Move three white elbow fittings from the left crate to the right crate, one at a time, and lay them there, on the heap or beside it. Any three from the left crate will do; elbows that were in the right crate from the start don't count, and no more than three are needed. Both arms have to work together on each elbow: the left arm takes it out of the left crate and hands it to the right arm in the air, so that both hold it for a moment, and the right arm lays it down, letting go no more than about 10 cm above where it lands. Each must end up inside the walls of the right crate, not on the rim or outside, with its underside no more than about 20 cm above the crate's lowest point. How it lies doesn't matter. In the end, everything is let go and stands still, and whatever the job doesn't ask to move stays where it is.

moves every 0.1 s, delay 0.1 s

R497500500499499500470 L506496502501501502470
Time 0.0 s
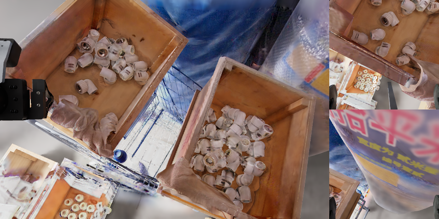C565 R626602309499557582600500501098 L428602305497589546600503501098

R494500499499499500470 L511491503501502503470
R487500499497497500484 L521489513502504506484
R483498498497497500500 L526488521503505508500
R488494499 L519492518502502507500
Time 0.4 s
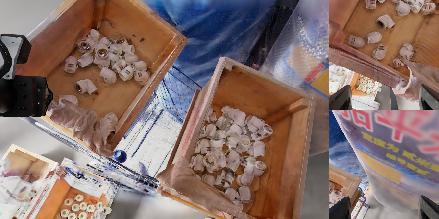C565 R625603308498559581600499503069 L432601306497588547600505497069

R489490499499499500500 L513501522502500506500
R489489499499500500500 L511506527502500507500
R485490498499499500500 L514509533503501507500
R484492498498499500500 L515518536502502507500
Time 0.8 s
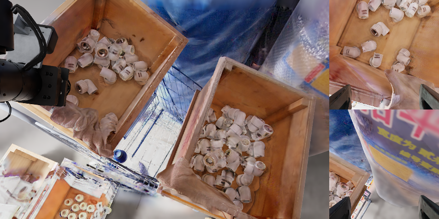C565 R619604308495563578600499508069 L440601312494588547599512491069

R486493497498499500500 L511523536502501507500
R486491498498500501500 L509527535501501507500
R486492498498500500500 L508528535502502506500
R485492498498499500500 L507530534502502506500
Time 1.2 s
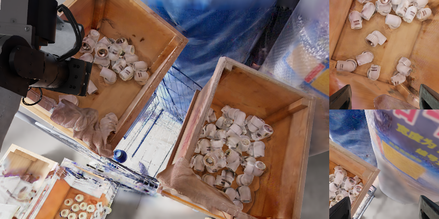C565 R612604307491567574599499513069 L446610324491588547597518485069

R485492498498499500500 L506530532502502506500
R485493497498499500500 L507531532502503506500
R485492497498500500500 L507533532503504506500
R485493497497500500500 L507534531502504506500
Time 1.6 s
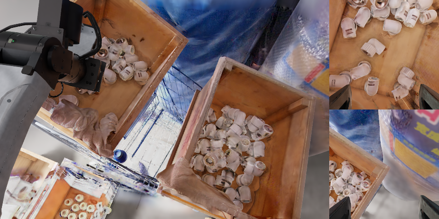C565 R606604306488570571598499518069 L448621332488588546596522483069

R485493498497500500500 L507534531503504506500
R485494498498500500500 L507534531503504506500
R485494497498499499500 L506535529503504506500
R484494497498499499500 L505536529503504506500
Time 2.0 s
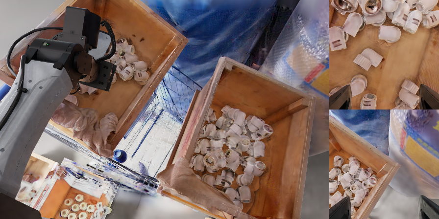C565 R599603305486573567598499521069 L450633340486587547594526479069

R484493497498499499500 L504537529503505506500
R485494497498499500500 L503535528502505506500
R491495498 L502524521502503505500
R493495499499501500500 L501520518503503505500
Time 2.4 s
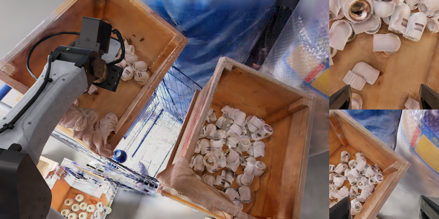C565 R593603303484575564597499525069 L452645347484587547592530475069

R492494499 L500517515503503504500
R491494499499500500500 L499519515502503504500
R492495499 L499520513500502504500
R495495500 L498518511500502504500
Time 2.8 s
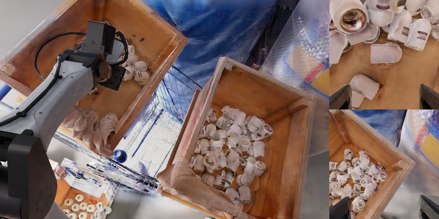C565 R591603303484577562597499526069 L452650351484585550591533474069

R496494500 L497513507500501503500
R497494500500501500500 L497510506500501503500
R497494501 L497511505500501503500
R497494501 L497513505499501503500
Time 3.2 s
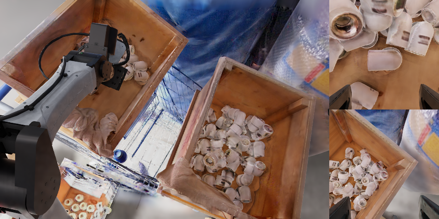C565 R589603302484577561596499527069 L452653354484585551590534472069

R496495500500500500500 L496515505499500503500
R496495500 L496515505499500503500
R496494500 L496512503499500503500
R497495500 L496509502
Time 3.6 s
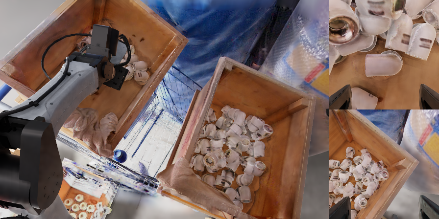C565 R588603302484578561596499527069 L452656355483584551589535472069

R498495500 L496507500
R499495501 L496507500
R499495501 L496507500
R499495501 L496507499
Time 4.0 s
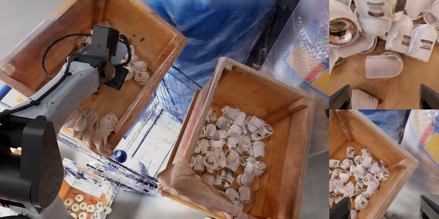C565 R588603302484578560596499527069 L452656356483584552589536471069

R499495501 L497506499
R500497500 L497504499
L498502500
hold
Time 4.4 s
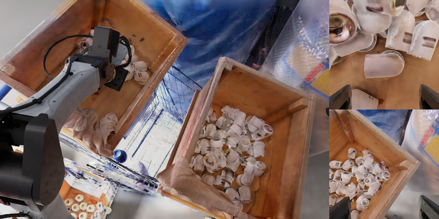C565 R587602302483578561596500527069 L452657356482584551588537471069

hold
hold
hold
hold
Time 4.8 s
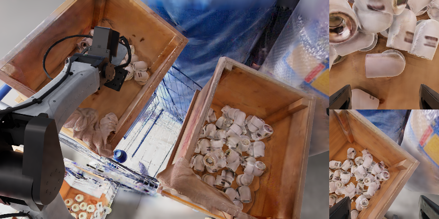C565 R588602302484578561596499527069 L451658356481584550588537471069

hold
R490500501500496500500 L500504503
R480501501500492500500 L500508507
R467502501501487500500 L499513510
R461503501501485501500 L499513512
R461501501501485503500 L500507514
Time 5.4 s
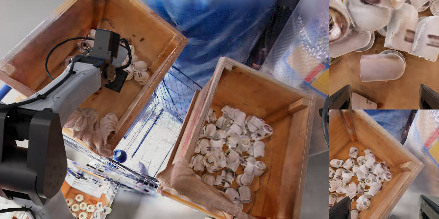C565 R583603302482578560595497532069 L451662356481585549588537471069

R465498502501486503500 L501502514503501499500
R469496501501487504500 L501498514504501499500
R472496501501488504500 L502496515504501499500
R476498500501489503500 L502495514504501498500
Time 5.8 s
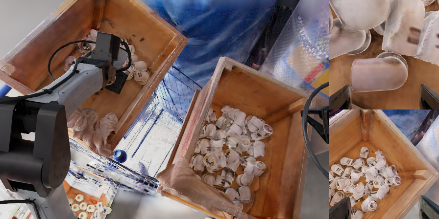C565 R575604303476578558591497541069 L450667358480586548588537470069

R478498500501490503500 L503495513503501498500
R482497500501492503500 L503494511503501498500
R483497500501492503500 L503494511503501498500
R483497500501492503500 L504494510503501498500
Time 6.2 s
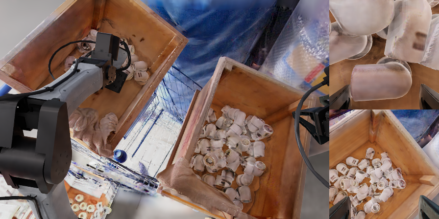C565 R571605303472578557588498547069 L449668359480585548588537471069

R482497500501492503500 L503495510503501498500
R482498499500492503500 L504495510503501498500
R485498499500494503500 L504494510503501498500
R488497499500495503500 L504493509503501498500
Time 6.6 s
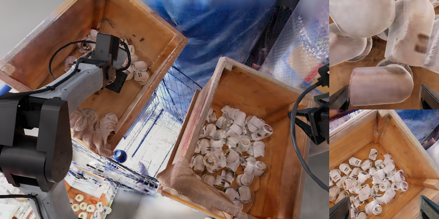C565 R568605303470578556587498550069 L449669360480585548588538471069

R490497500500495503500 L504492508503501498500
R490497500500496503500 L504491508503501498500
R491497500500496502500 L504492508502501498500
R491497500501496502500 L504492507
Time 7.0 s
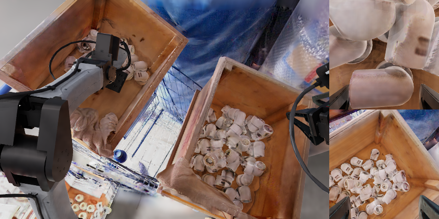C565 R568605303469578555586498551069 L449669361480585549588538471069

R493498500501497502500 L503495504
R495499500
R498500499 L500502498
L500502498
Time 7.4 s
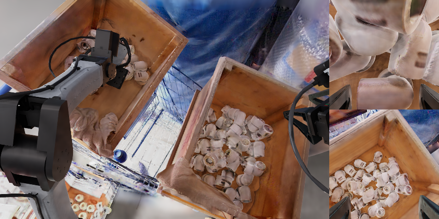C565 R566604303466576555585499553069 L450667363482584551588537471069

L500502498
R501502499 L500502498
R502502500
R502502500
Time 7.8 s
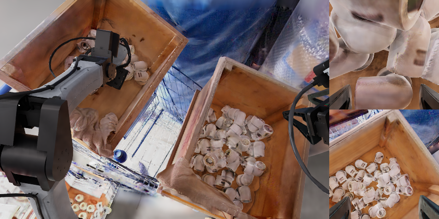C565 R565604303466576555585500553069 L450667362482584550588537471069

R502502500
R501502500
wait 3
L500500500500500500492
L500500500500500500492
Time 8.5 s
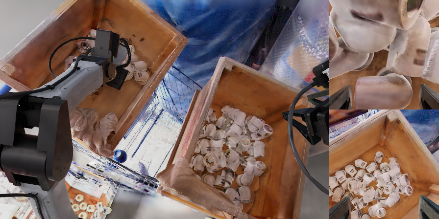C565 R565604303466576555585499553069 L450667362482585550588536471069

L500500500500500500484
L500500500500500500484
L500500500500500500484
L499500500500500500484
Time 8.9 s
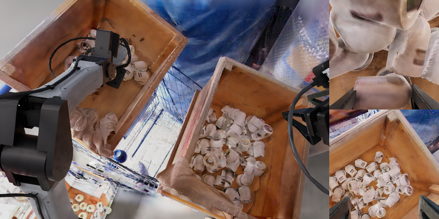C565 R565604303466576555585499553069 L450667362482585550588536471050

L499500500500500500492
L500500500500500500492
R500501500501499501500 L501493497500500500492
R498502500 L503486493
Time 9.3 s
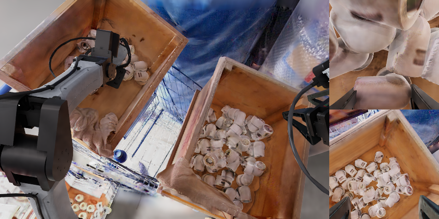C565 R565604303466577555585499553069 L450667362482585550588536471050

R495502500504498504500 L506473488498501499490
R491497501507497506500 L509460482497501499490
R492494500507497507500 L508458483
R490489501508496508500 L513447486502502497490
